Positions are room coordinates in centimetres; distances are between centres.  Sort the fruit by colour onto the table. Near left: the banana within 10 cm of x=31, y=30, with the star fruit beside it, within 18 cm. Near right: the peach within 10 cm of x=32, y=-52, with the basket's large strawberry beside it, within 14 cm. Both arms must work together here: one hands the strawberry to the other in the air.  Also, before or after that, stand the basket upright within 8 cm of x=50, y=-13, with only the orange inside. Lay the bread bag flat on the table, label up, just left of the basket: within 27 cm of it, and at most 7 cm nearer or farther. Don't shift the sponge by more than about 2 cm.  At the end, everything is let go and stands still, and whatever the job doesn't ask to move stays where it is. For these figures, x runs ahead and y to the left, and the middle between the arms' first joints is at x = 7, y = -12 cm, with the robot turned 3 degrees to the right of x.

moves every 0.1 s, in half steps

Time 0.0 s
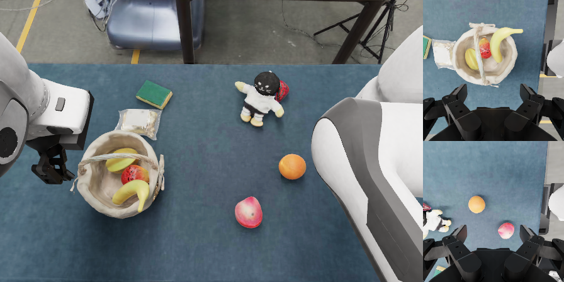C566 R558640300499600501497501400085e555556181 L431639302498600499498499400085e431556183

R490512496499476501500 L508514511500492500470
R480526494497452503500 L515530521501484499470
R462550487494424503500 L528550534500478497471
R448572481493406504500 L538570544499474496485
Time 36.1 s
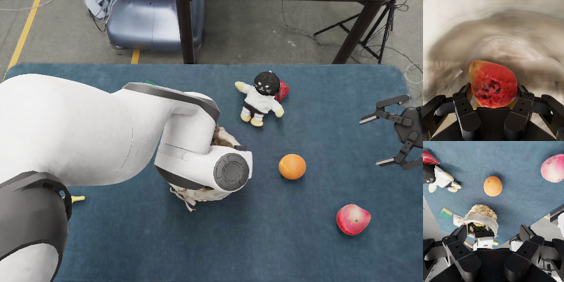C566 R582651314435576498529522407085e569548223 L493704324483590540498541409065e445559259

L497500497500500500460
L497500497
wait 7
L504490499494516508490
L507478496491534517490
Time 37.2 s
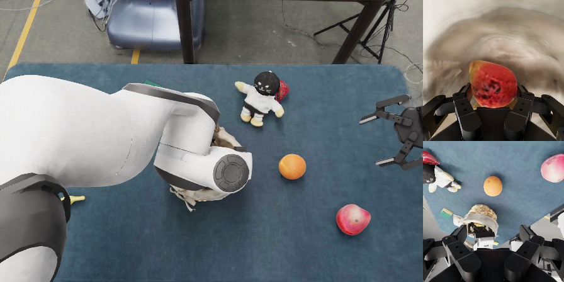C566 R582651314435576498529522407085e569548223 L493704324483590541494540409065e445558259

L509468494489544523490
L509460492487544524490
L506454489486542525490
L504452487486542525490
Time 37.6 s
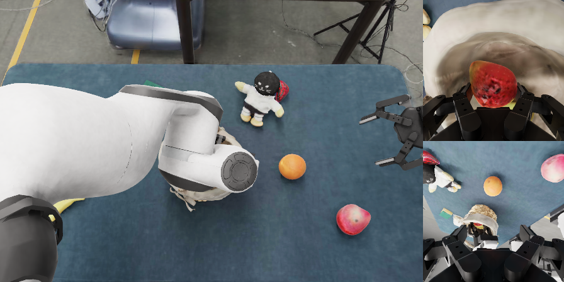C566 R582651314435576498529522407085e569548223 L496698323481589541468534411065e445556254

L504450484484542524490
L507448482484542524490
L509444477486538523490
L511438475486534523490
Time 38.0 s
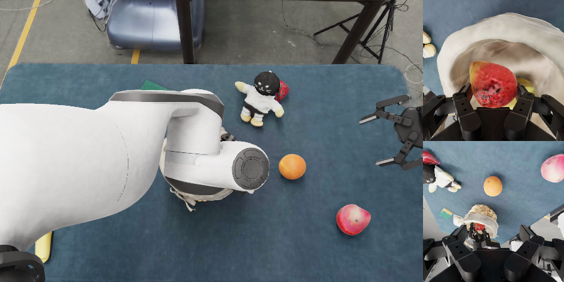C566 R582651314435576498529522407085e569548223 L498691321479589540447524419065e445553247

L516434470487524518490
L519432468489518514490
L520434466493506507490
L521434462496498504490
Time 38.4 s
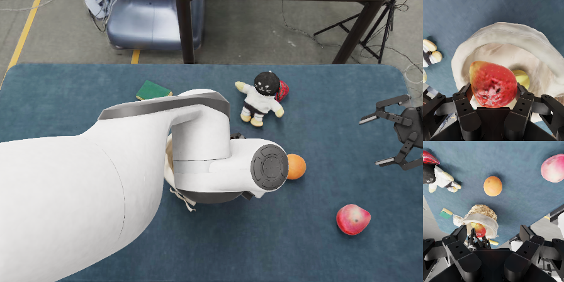C566 R582651314435576498529522407085e569548223 L501681317476589539440517422065e445550236

L523434461499486499490
L529430458499478496490
R482494498511496511500 L531410461494478489490
R463490500524492521500 L534390463492480483490
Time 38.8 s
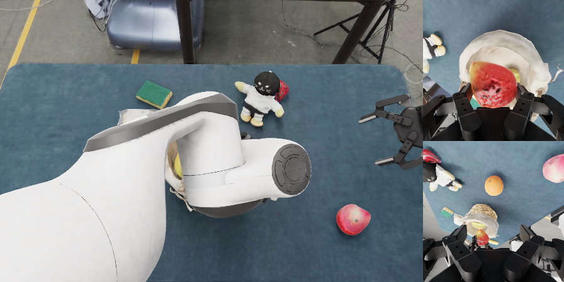C566 R581651314434575500530526408085e569548222 L504670311474589536449519416065e445549225

R432482500538488536500 L528382478482474465490
R411474495545486546500 L518380490473468447490
R387464494552486553500 L504396504468462433490
R369456492558484556500 L497414514465458428490
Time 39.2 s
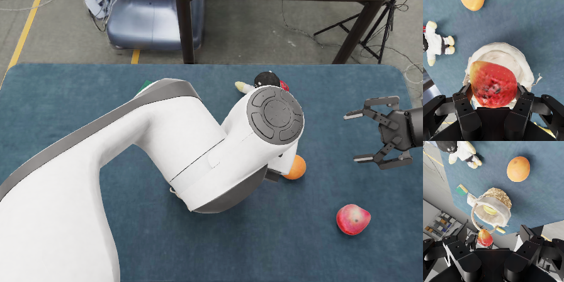C566 R569649316419557510527552419085e569548222 L506653309492597522472519406065e440548212

R357450492560484558500 L496436516465458425490
R350448491560482558500 L501452513465458425490
R352448489560482558500 L504458510465458425490
R354450489560482558500 L507458510465458425490
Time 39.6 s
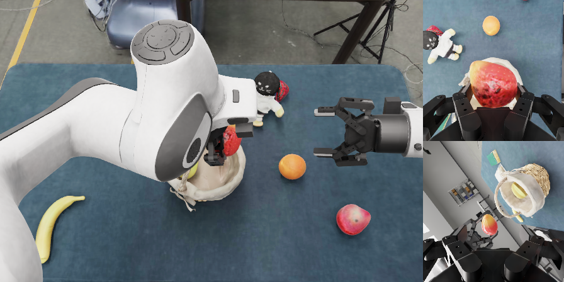C566 R550642316406530515515579440085e570548222 L504645312521597508499509400065e434548209

R360456492558482556500 L506454511467458426490
R369466495553482551500 L504450513471460428490
R383480498545484543500 L504452513475466435490
R394486501538486536500 L503454511479470442490
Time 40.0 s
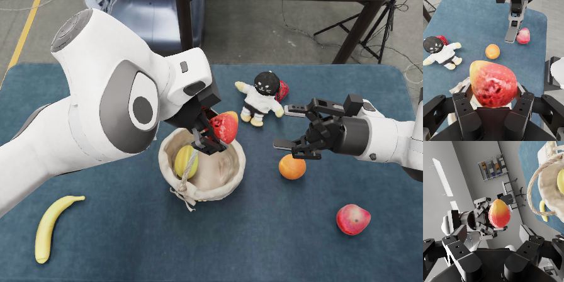C566 R528634315401494511491595471085e566549232 L503638315556583501524485404065e429548208

R411492501527488527500 L504462510485478456490
R425492501520490520500 L507466510490484465490
R452492500511492511500 L510474507496490476490
R473492501506494506500 L511480506500496483490
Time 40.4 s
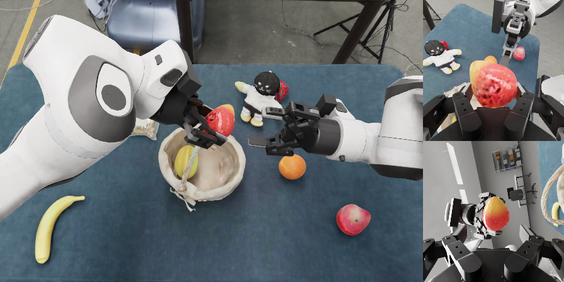C566 R518634315402484507483597481085e562551241 L502635315566575502530475408065e427548208

R487490501501494504500 L513486504501500487490
R493490501 L513488504503500489490
R493490501 L511490506503500489490
R493494501 L508490506504500490490
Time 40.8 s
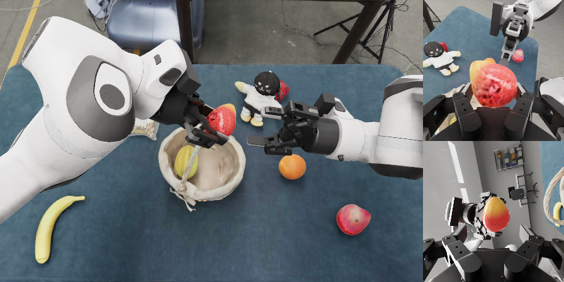C566 R517633315402483506482597481085e561551241 L503634315568573502530474408065e426548207

R494496503 L506492506504500493490
R494500503 L503496506
R496502501 L501498504
R496504501
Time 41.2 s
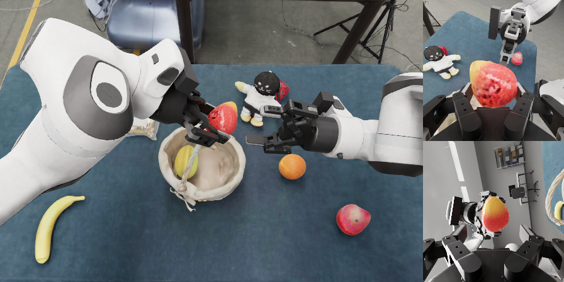C566 R517632315402482504482597481085e561551242 L503633316570571502529474408065e426548208

hold
hold
hold
R503496500
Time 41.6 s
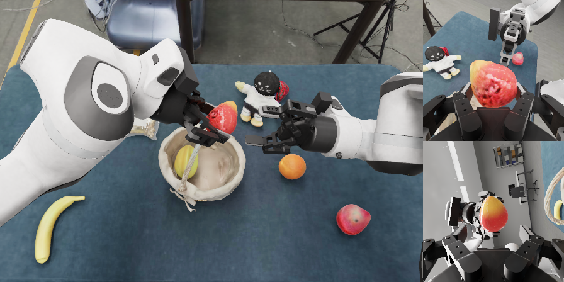C566 R516633315402482504482596480085e560551243 L503633316570571503529475408065e426548208

R501496499
R501496499
R501496499
R501496499
R501496499
R477492500
R455488503
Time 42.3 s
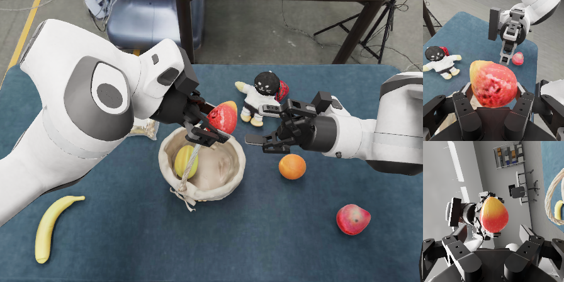C566 R516632316402482504481596480085e560551243 L503633316570571503529475408065e426548208

R428484501
R411484498
R408482492
R414482490
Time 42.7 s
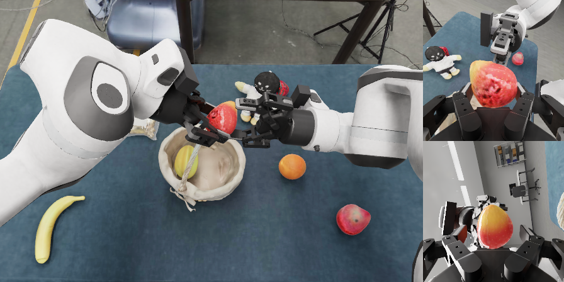C566 R504630318402481503481596480085e558551241 L503633316570571503529475408065e426548208

R444486485
R472492486
R493496487
R503498489500506497500
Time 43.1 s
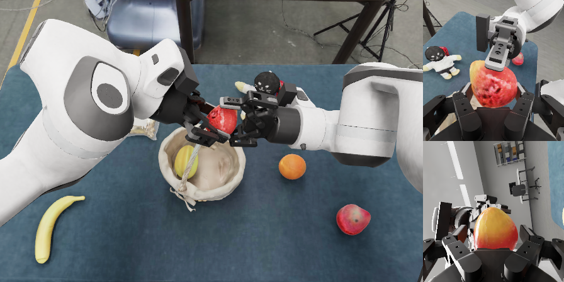C566 R498629317402482502482596480085e558550239 L503633316570571503529475408065e426548208

R503500489500506497500
R503498489
R501496487
R501494490
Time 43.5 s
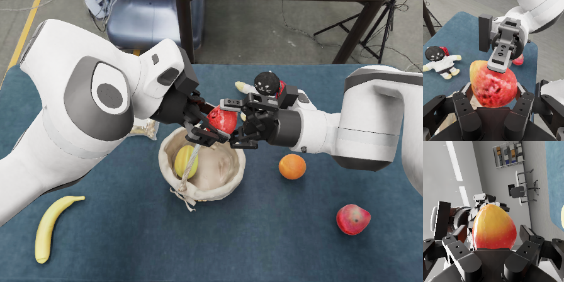C566 R498629316402483504482596480085e559550237 L503633316570571503529475408065e426548208

R501496496
hold
hold
R499504504
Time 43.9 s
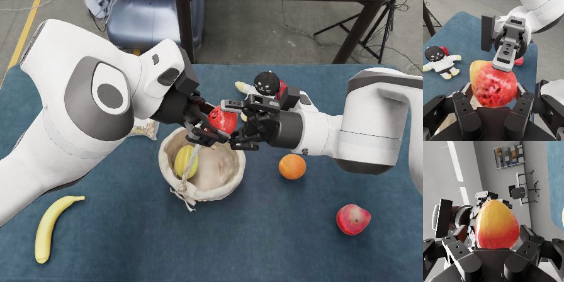C566 R499628316402482505482596481085e560549235 L503633316570571503529475408065e426548208

R499504504
R499504504
R499504504
R499504504
R499504504
R499504504
R499504504500500500460
R499506504500500500460
R500506503500500500460
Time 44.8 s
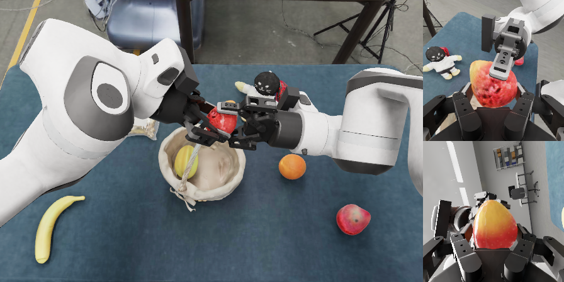C566 R499629316402483505482596480064e560549235 L503633316570571504530476408065e426548207

R499502501501498501460
R499496501501498501460 L501504496
R499494501501498501460 L503502497
R499494501501498501460 L503502497
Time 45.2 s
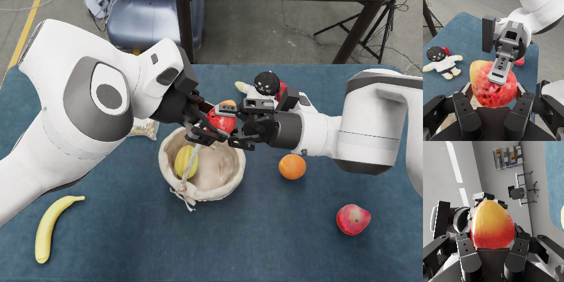C566 R499630316402483505482596480057e560549236 L503633316570571504530476408065e426548207

R499494501501498501460 L503502497
R499494501 L503502497
R500494500 L503502497
R500494500 L504502496
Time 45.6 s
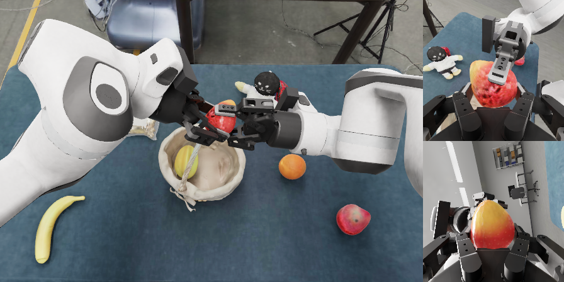C566 R498630316402483505482596480057e560549236 L503633316570571504530476408065e426548207

R500494500 L504502496
R500494500 L504502496
R500496500 L504504496
R500496500 L503504494
L503504494
L503504494
L503504494
L503504494
L503506494
L503506494
L503506494
L503506494
L503506494
L503506494
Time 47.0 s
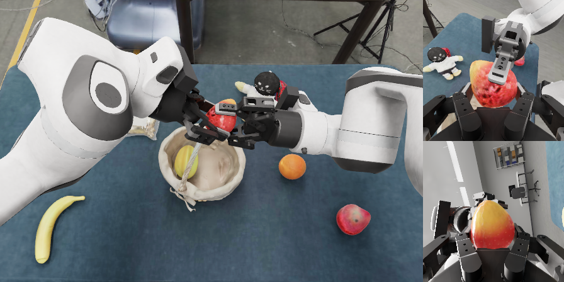C566 R499629316402482505482596480057e559549237 L503632317570571504530476408065e426548207

L503506494497502500515
L503508494497502500515
L503508494497502500515
L501506496497502500511
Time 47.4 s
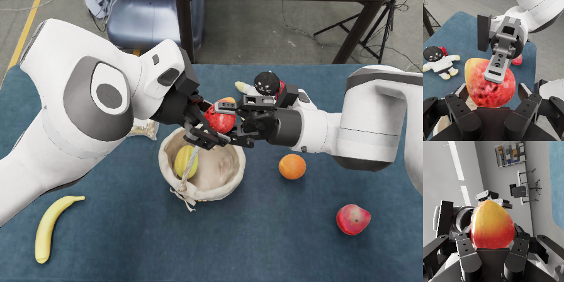C566 R498628316402481503481596481057e559549237 L504633315570571502528474408080e426548207

R501510499 L497502506
R503514497 L499500507
R503514497 L497498508
R503514497 L497496508
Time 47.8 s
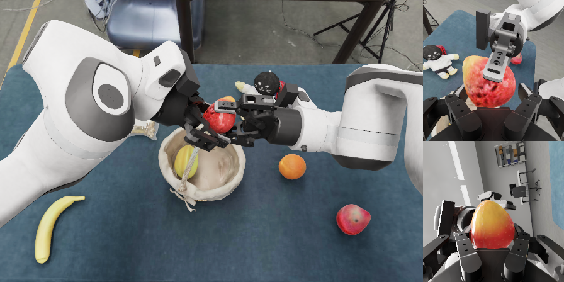C566 R498628317402482503481596482057e559549237 L504634315570571501528474408080e426548208

R503512497 L497496508
R503512494 L497494508
R503510494 L497494508
R503508494 L497494508
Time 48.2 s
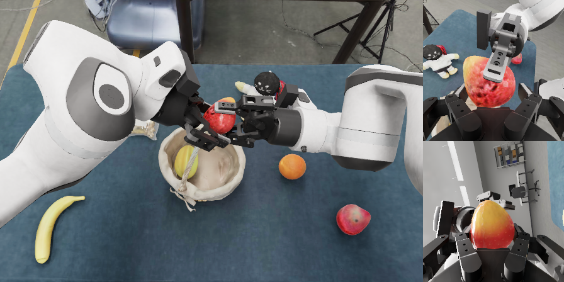C566 R498629317402482504482597481057e559549237 L504634315570572501529474408080e426548208

R501506496 L497492508
R501502496 L497492506
R501496496 L499494504
R527498496 L479478501501504504500
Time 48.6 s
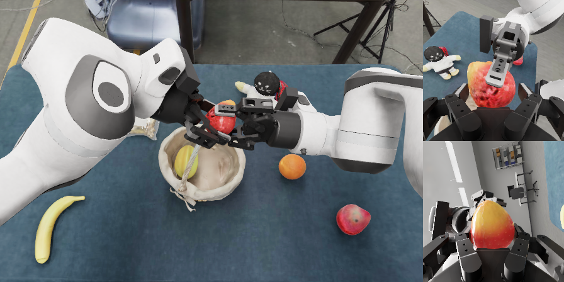C566 R498630316402483505483596480057e560549236 L504633316570571502529475408080e426548208

R552502496500500500490 L459464498501506510500
R595518491486504489490 L451468490503520531500
R626530485470508479490 L448476484504532550500
R649546480454514467490 L470504481504540564500
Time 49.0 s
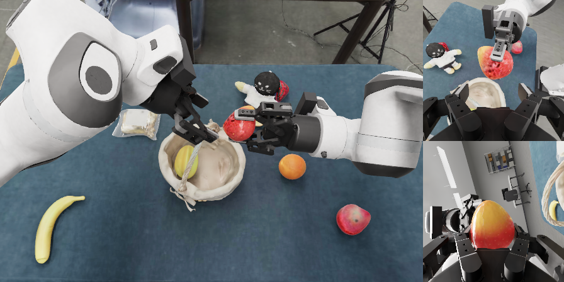C566 R511636316401493508491595471057e562549234 L498629315559581497521481404080e426548207

R656552470444518457490 L497530483505542571500
R654554463440520453490 L516554487504544575500
R649554460438522452490 L524570493502546576500
R646556460438522452490 L524574499502546576500
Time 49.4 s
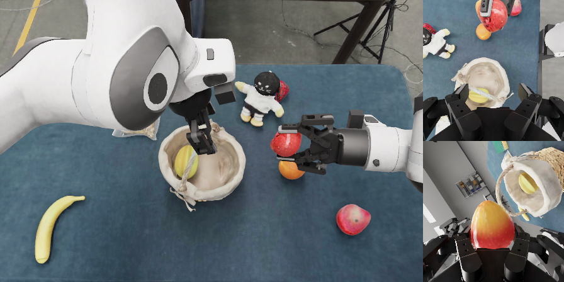C566 R534647312403520515509583446057e569548223 L499633311529595492505490401080e430548210

R645562461437522450490 L521572504502546576500
R645570461434520450490 L523568506502546576500
R646576466432520449490 L523564506504546575500
R650578470432518446490 L527562504504544572500
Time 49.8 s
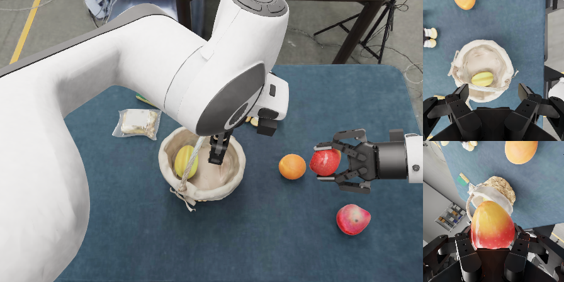C566 R559660305417553514520552417057e570548215 L502644310484598494480490403080e440548224

R653578476431518444490 L528560503505542568500
R657582477428518444490 L525554503504536561500
R660590477427518446490 L524548504505530554500
R663598477427516446490 L518538507504522541500
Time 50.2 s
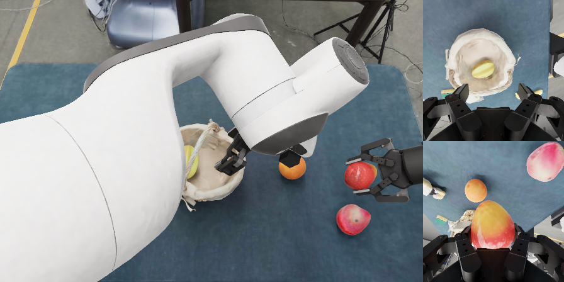C566 R582670299436577501518517403057e569548220 L506652308455590501464483408080e448551236

R664604476427514446490 L514530511504516533500
R649610480435512454490 L507516513504508521500
R634612483444510463490 L501506513506504514500
R599616489459504476490 L497498511506502509500
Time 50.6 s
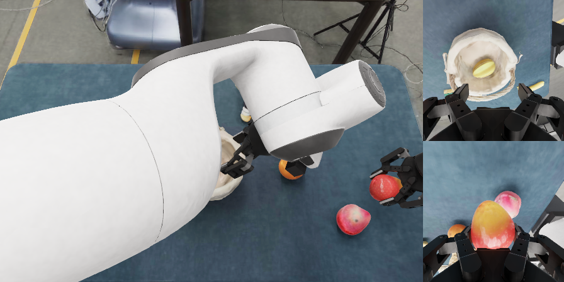C566 R600682296452586485511489401057e569550236 L508656308448586503461480410080e452553242

R574618492470500484490 L496494510507500507500
R545612500480498491490 L494494508507500507500
R524604507489498497490 L494496508507500507500
R511586514 L496498504506500506500
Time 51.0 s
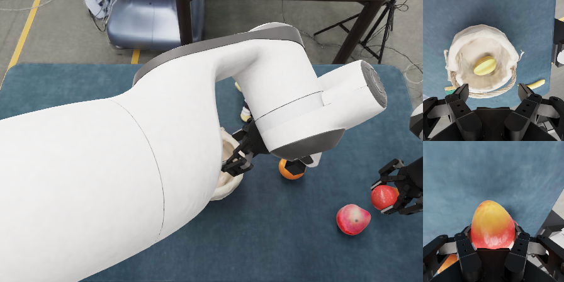C566 R608699293459587474509476403057e570558255 L507655310447584505461481410080e452553242

R507572516
R507558516
R507548518 L503504500
R507542518 L501504501
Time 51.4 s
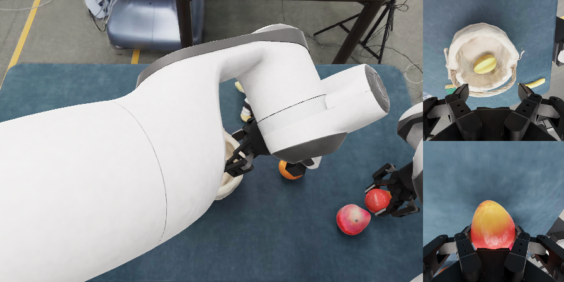C566 R608707293459587473509475404057e571562262 L507655310446584506461482410080e452553242

R506538517
R506530517
R504524516
R504518516
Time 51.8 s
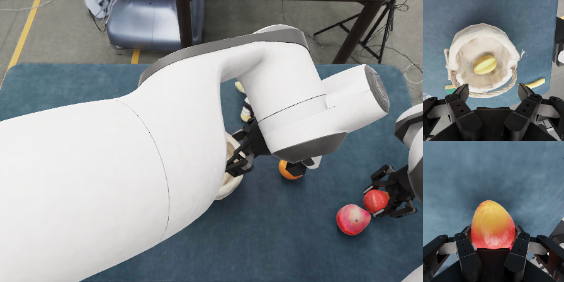C566 R609709293459587473509475404057e571563264 L507655310445584506461481410080e452553242

R503516517
R503514517
R503514517
R504514513
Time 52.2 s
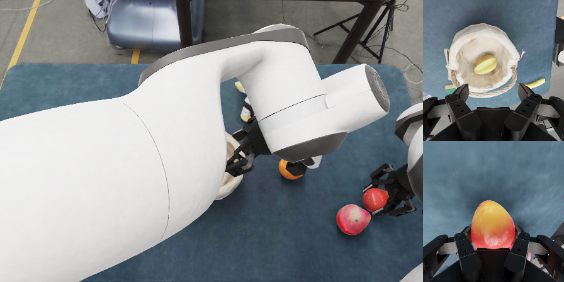C566 R609710294458587474509476403057e572564265 L507655310446584506461481410080e453553242

R504512507
R500508503
R499502501
R497496500
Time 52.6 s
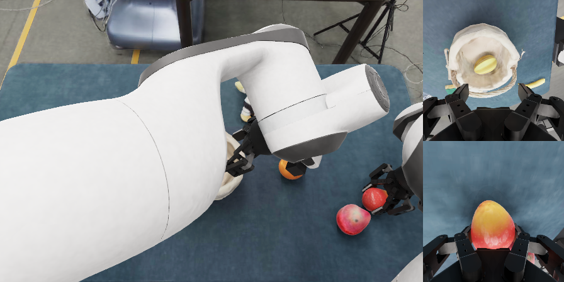C566 R610712295458587473510475404057e572566268 L507655310446584506461481410080e453553242

R497492500
R496492499
R496492499
R497492497
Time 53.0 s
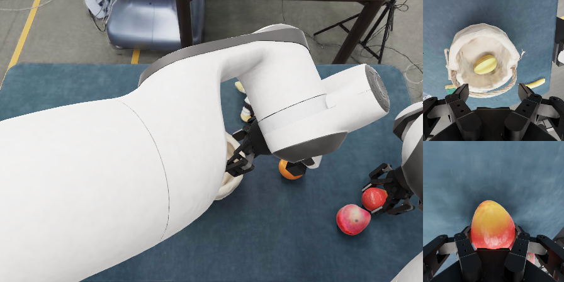C566 R609712295458587473510475404057e572566268 L507655310446584506461481410080e453553243

R499494499
R499494499
R499494499
R499494499501502499528 L492526500
R499494499501500499528 L484552501
R497494497501500499528 L473588504500502500500
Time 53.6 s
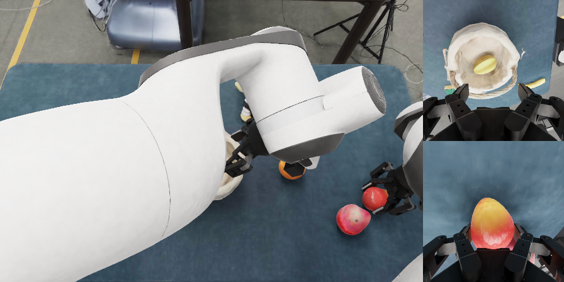C566 R610712296458587474510476403069e572566267 L506658310445583506461481410080e453554243

R496496496500500500522 L466616505499504499500
R497500494500500500510 L460622505496508499500
R497502491 L459616507493510499500
R507482499 L458600508493512499500
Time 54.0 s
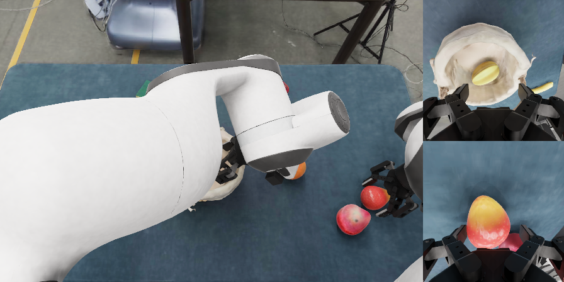C566 R609711295457587474510476403085e572565266 L500674311445583506458479412080e454556248

R518462507 L459586512490514499500
R534434517 L462576512487518499500
R545410526 L462570512484524498500
R555398533 L462570512480530500500
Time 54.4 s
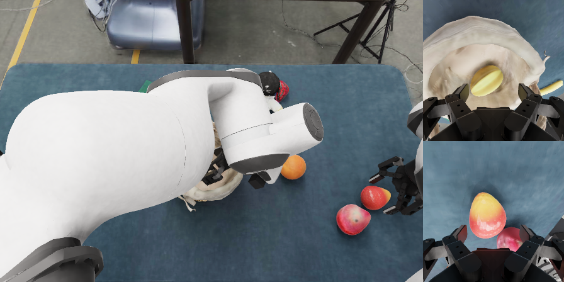C566 R612703297456587476509478403084e572563263 L494685313444583506451473417080e454558253

R559394534 L462570512475534500500
R554408529496498496500 L463564511472538500500
R548424523493498496500 L465560512469540500500
R535454513492498494500 L470550513467542501500
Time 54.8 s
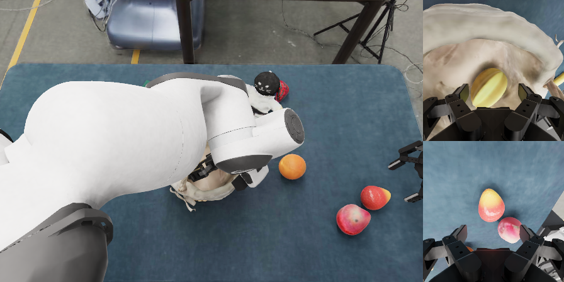C566 R618689302456587478509480402084e573559257 L488694314443582504438461432080e454560258

R525480506492498494500 L474540511467542501500
R518496502492498494500 L482532510467542501500
R514502497490498496500 L484526510469542500500
R514502497490498496500 L487522510469542500500
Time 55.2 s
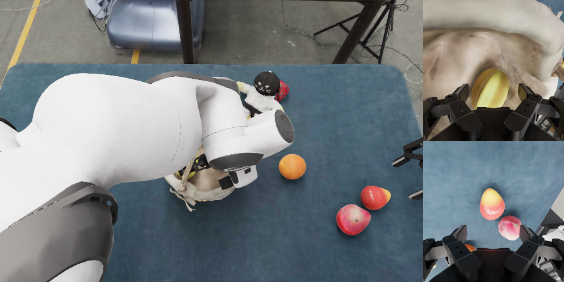C566 R619687302456587478509480402084e573559256 L484698316442581503428449453080e454562261

R514502497490498496500 L489520511469542500500
R514502500493498496500 L491518511467542501500
R513504504494498497500 L491518511467542501500
R510506504 L493518510467540501500
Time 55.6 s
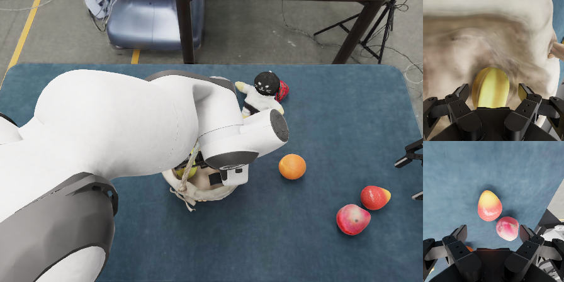C566 R620686302457587475509477403084e573559256 L482700317441580502421442478080e454563263

R506508503 L493518510469536503500
R503508500 L493518510470534504500
R500506500 L493518510472532503500
L493518510475530503500
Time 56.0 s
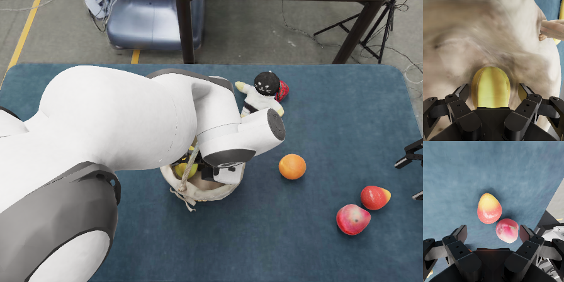C566 R621688302458587474509475404084e573560258 L480702318439579501421439499080e454565265

R499498501 L491520508476526501500
R499496501 L496514507482518501500
R499494501 L499510504489510500500
R497496500 L500506503494506500500
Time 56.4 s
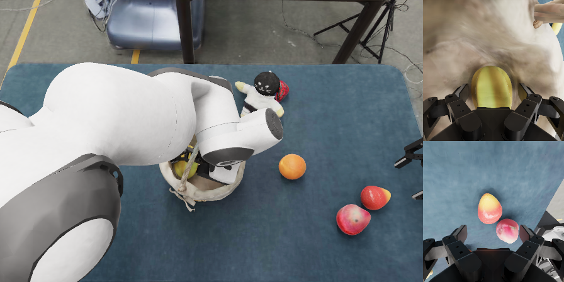C566 R621688302458587473509475404084e573560259 L479703319438579501422439510080e454566267

R497496500 L500504503496504499500
R497496500 L501504501
R497496500 L501504501
R497496500 L501504501
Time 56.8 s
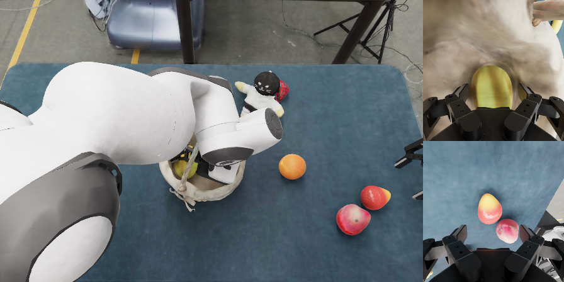C566 R621688302458587474509475404084e573560259 L479703319439579501422439512080e453566267

R497496500 L501504501
R497496500
R497496500
R497496500
